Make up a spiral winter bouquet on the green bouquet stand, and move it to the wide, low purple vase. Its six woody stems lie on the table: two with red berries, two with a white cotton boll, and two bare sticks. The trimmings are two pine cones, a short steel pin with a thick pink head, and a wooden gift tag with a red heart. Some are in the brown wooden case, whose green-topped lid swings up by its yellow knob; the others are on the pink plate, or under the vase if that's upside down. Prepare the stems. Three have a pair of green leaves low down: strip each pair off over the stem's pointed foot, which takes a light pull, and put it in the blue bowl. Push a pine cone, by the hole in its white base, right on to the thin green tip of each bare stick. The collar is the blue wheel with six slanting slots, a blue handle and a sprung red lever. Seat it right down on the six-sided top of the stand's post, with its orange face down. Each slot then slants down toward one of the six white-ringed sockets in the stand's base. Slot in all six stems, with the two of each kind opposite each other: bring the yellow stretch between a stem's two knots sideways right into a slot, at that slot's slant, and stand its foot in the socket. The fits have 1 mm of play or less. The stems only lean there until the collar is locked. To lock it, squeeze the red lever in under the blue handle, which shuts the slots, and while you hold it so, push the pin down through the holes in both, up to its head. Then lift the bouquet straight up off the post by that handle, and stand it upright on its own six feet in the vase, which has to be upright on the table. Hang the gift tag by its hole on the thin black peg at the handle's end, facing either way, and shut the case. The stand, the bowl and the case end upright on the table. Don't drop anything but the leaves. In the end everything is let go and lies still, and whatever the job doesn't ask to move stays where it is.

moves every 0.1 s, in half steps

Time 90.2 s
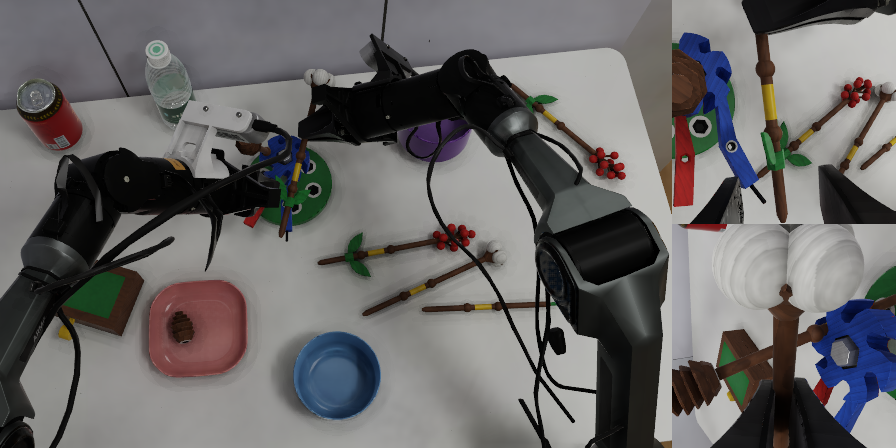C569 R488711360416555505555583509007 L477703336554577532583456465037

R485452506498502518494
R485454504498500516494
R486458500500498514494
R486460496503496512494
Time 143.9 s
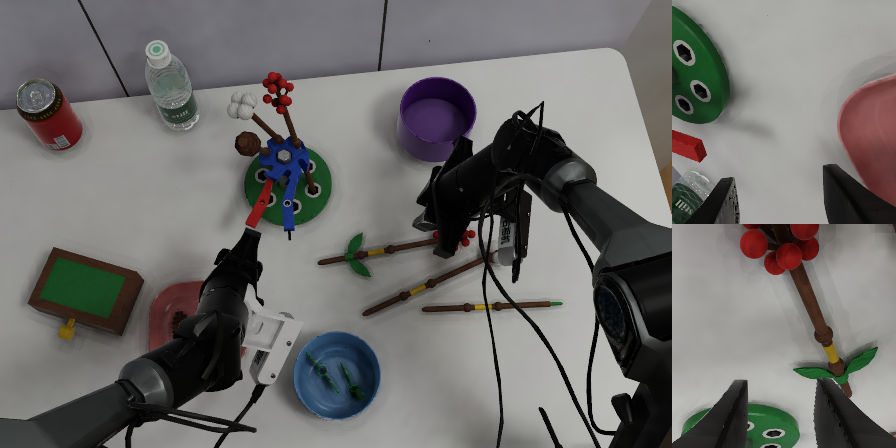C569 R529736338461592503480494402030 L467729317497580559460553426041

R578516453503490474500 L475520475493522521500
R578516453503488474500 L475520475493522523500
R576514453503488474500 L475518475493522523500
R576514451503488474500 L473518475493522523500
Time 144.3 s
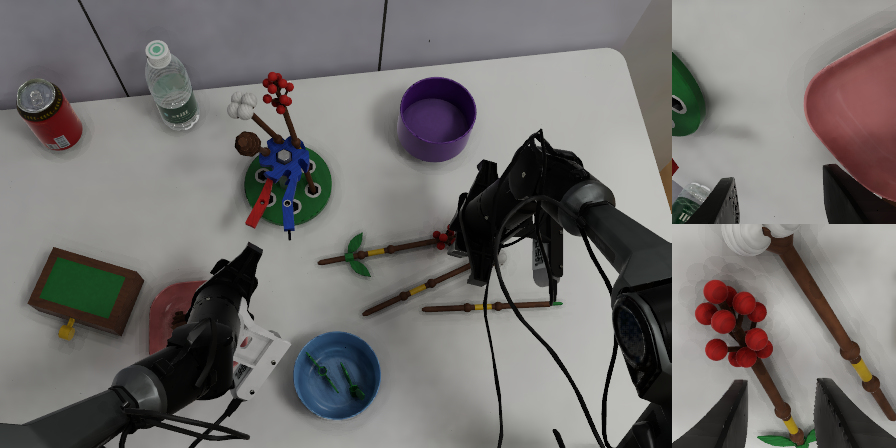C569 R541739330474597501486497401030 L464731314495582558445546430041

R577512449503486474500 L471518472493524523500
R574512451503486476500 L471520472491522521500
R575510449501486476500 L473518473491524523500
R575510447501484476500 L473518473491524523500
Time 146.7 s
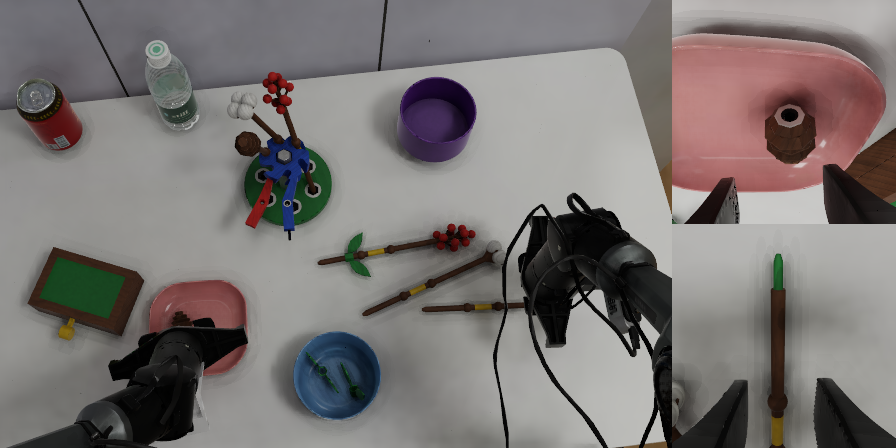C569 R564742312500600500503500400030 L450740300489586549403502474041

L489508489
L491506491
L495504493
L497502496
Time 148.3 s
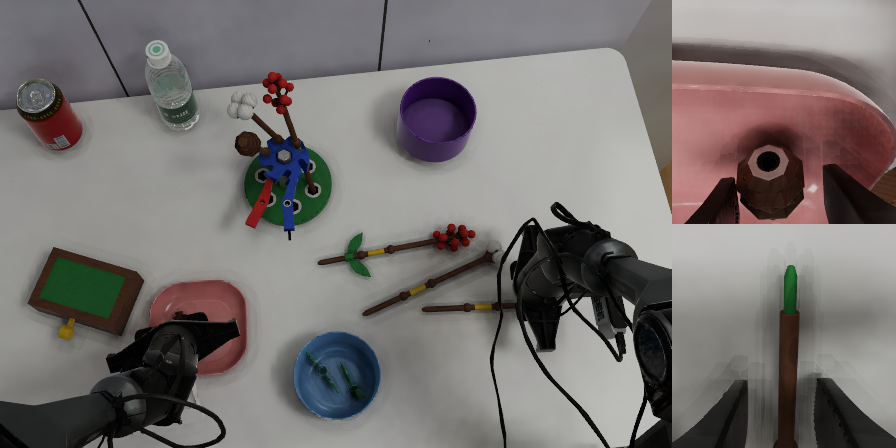C569 R564753313500600501504501400030 L446750304486587548404500472041

R498524496 L505518511
R499516494 L507510507
R499510494 L507506505
R499510494 L507506505
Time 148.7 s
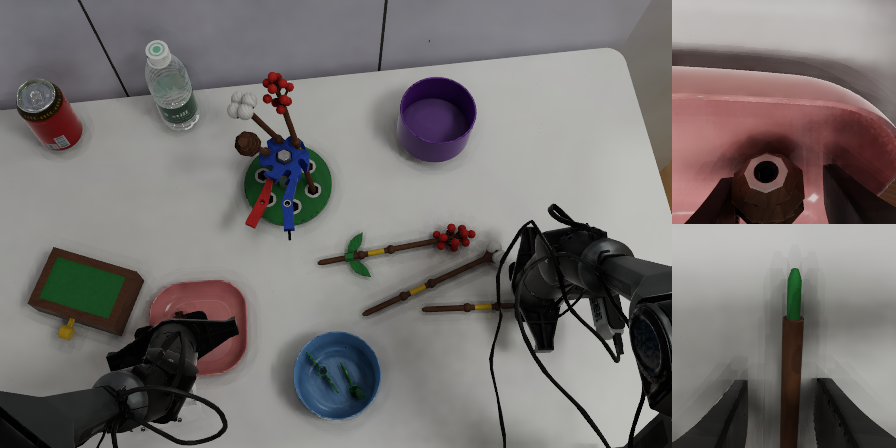C569 R564754314500600502504502400030 L446751304486587548404500472041

R499510494496500498470 L507506505500502500460
R499508494496500498470 L507504505500502500460
R498506496498500500485 L505502505500502500472
R498506498498500500494 L504502502500502500473
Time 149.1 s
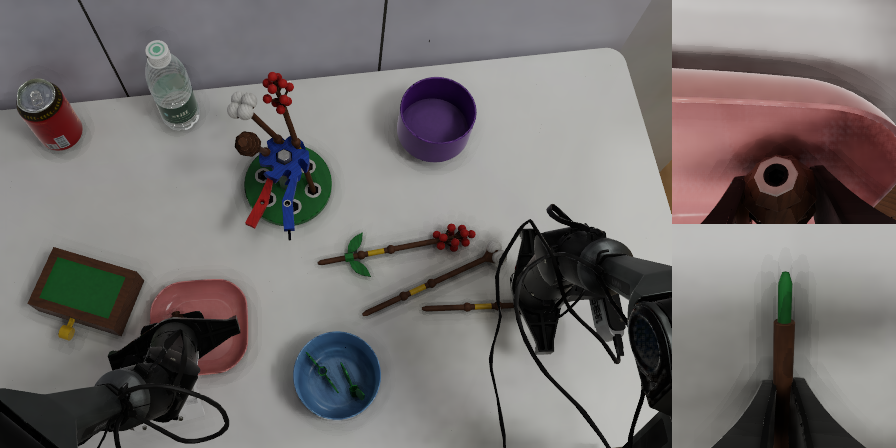C569 R564755313501600500504500400007 L446751305487587548404500472029

R498506498498500500494 L504502500500502500473
R498506498498500500494
R500504498
R498504498
R498504498 L500488500
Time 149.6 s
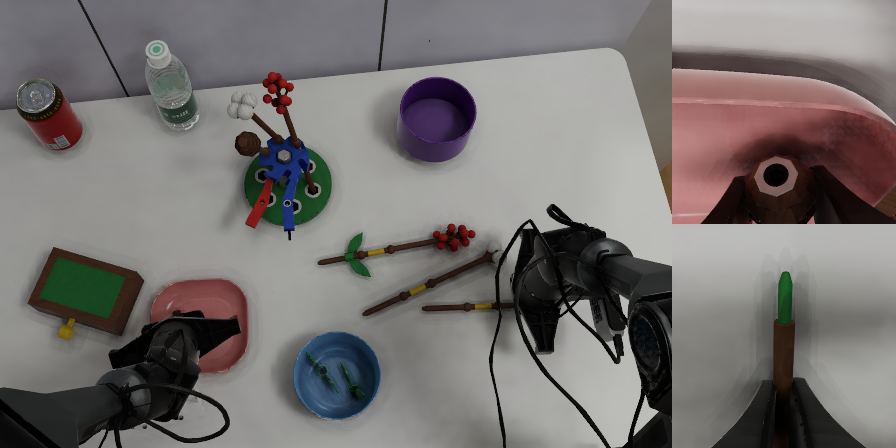C569 R564755313501600500504500400007 L447751305487587548404500473029

R498504498 L498476500502500502490
R498490498 L498456500
R498474498 L498438500
R496452500500498502494 L498438502
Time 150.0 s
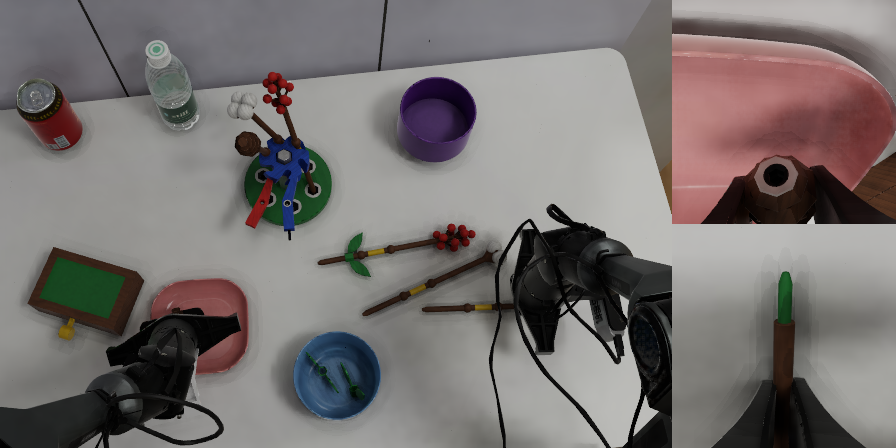C569 R564754312501600499504499400007 L447746305487587548404500474029

R494430501 L496444500502498500490
R480426502505490509494 L494462497
R466430498508484513494 L494476497
R448440498514476520494 L494486499
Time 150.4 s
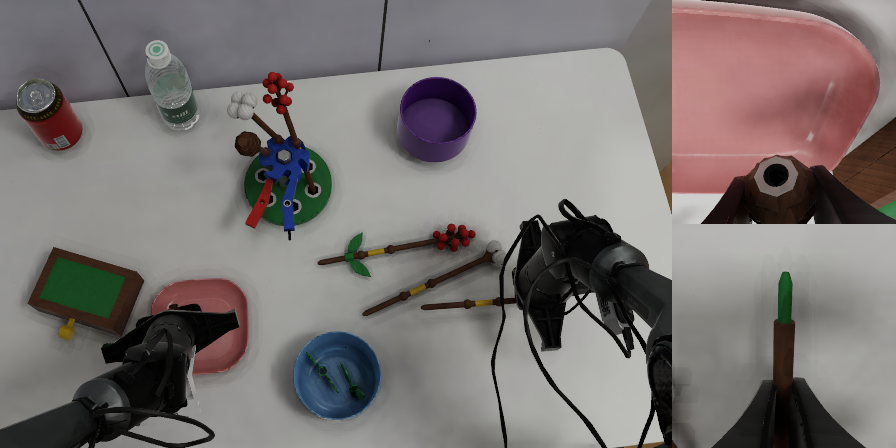C569 R561744312497600502510502400007 L447742305488587548403501474029

R437444503519470524494 L494488501
R434448498521466527494 L514480516505500493490
R432450496523466527494 L535474528510502485490
R440452497523470523494 L556466539513504477490
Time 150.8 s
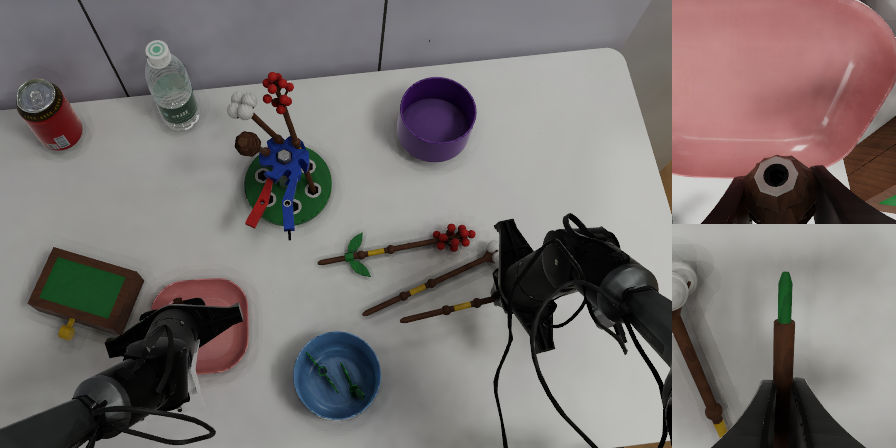C569 R552738312483598509526513404007 L450740307491586550403504474029

R448454500524474521494 L567462544514506471490
R454456500522476519494 L571460545514508469490
R456458499522478517494 L571458543514510469490
R458456499522478517494 L571458543514510469490
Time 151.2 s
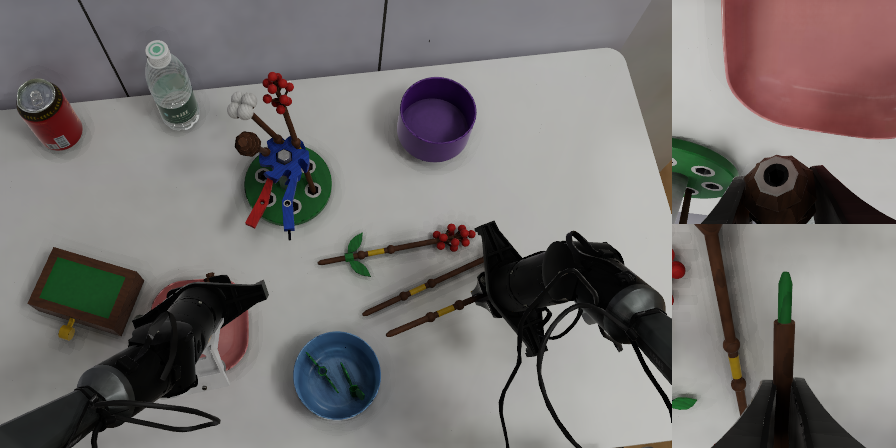C569 R545733311473595516537525411007 L462734314507582556404522480029

R458456499522478517494 L571456543514510469490
R460454499524478517494 L572454541512510471490
R460452499524480517494 L572454537512510471490
R460452497524480517494 L570454537512512471490
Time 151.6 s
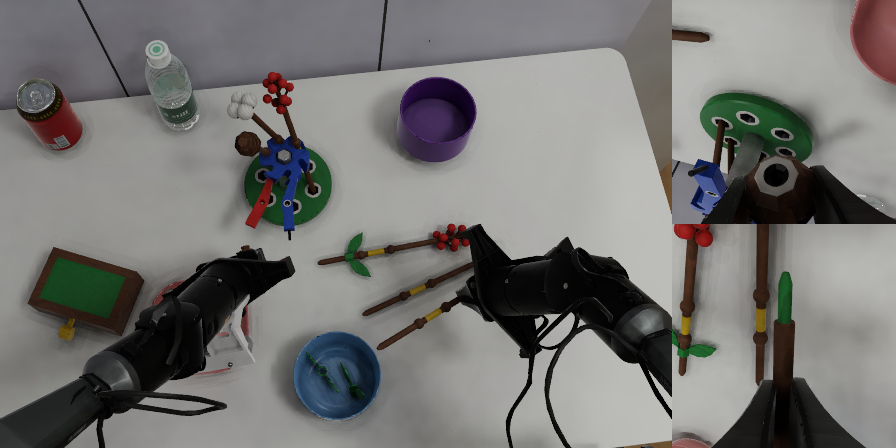C569 R539728310463591521545537419007 L474726321523576561408538488029

R462452497526480515494 L571452533510512469490
R462450497528480515494 L573450531510514469490
R466450498526480515494 L569450528508514471490
R466448496528480515494 L572452525508514471490
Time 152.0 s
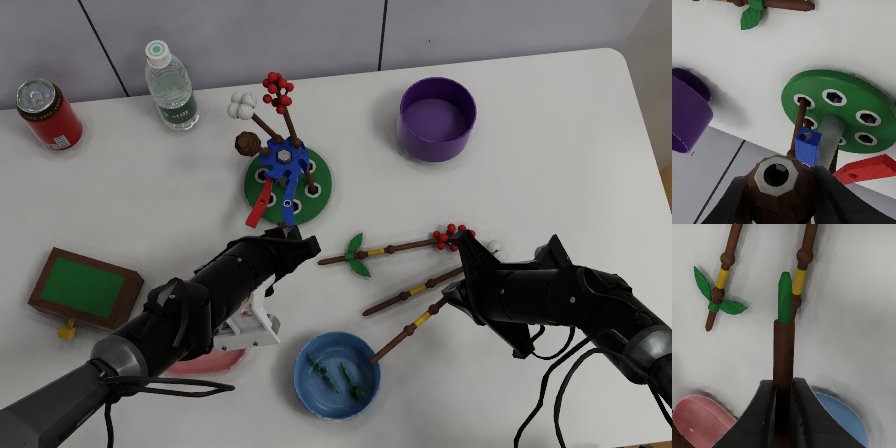C569 R533723309455585527551550429007 L486719326540567562415553497029

R466446494528480515494 L574450523506516468490
R468448494529482514494 L568454520506516470490
R468446494531482514494 L569452516506516468490
R471442492533482514494 L573450513504518468490
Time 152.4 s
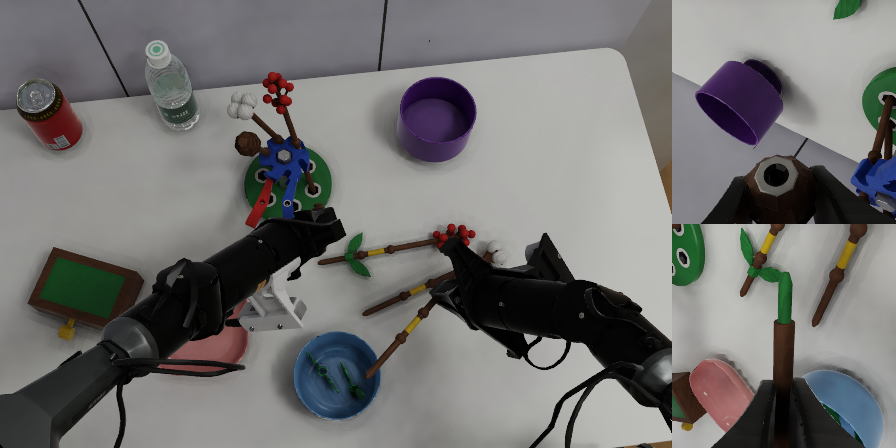C569 R529717308446578533554561443007 L497712329555558560425565506029

R474446495529484514494 L563456512503516472490
R473442493533482514494 L570452508502520468490
R471436488539480515494 L578448503502526464490
R472428485544478515494 L585442498501530460490
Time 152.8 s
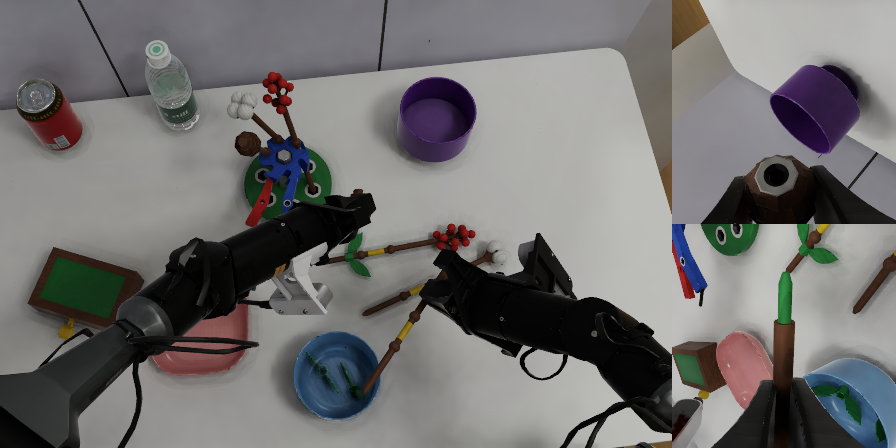C569 R525710306438568539555573460007 L509705331571546553438577515029

R474424485544480515494 L583440494501532460490
R478424483546480516494 L578442487499534462490
R480426481546482516494 L573444483498534464490
R486436484539486513494 L563448477496534465490
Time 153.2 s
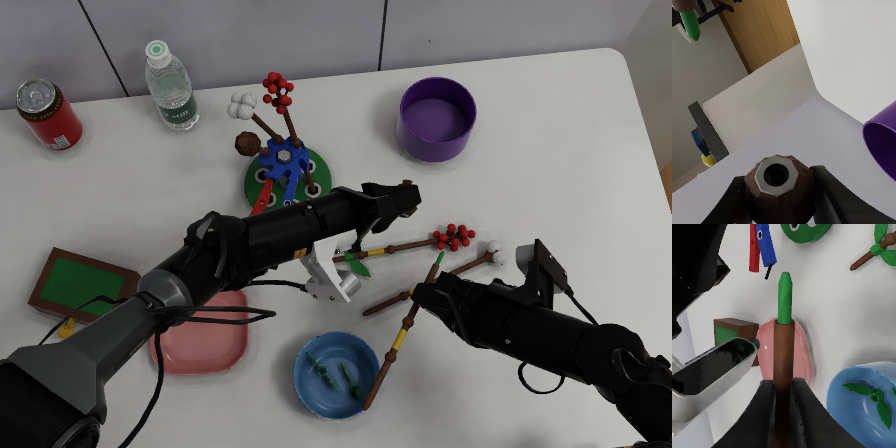C569 R521701304429554545553583483007 L522697329587530539459588524029

R490446487531490510494 L551452476496532469490
R495456491523494507494 L537462480497526475490
R497468494515496506494 L529468479496522479490
R498474496509498505494 L522472483496520481490
